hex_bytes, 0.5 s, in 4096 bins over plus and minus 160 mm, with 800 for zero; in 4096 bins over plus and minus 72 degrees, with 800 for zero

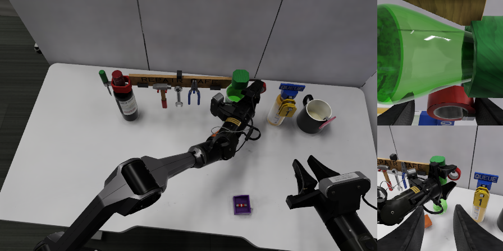R 241 590 213, -26 28 93, 97 5 25, 26. L 198 738 495, 53 2 85, 1 -100 2, 58. Camera 938, 0 89 46, 100 0 0

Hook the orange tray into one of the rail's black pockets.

800800800800800800BC080A80175B80080080069F
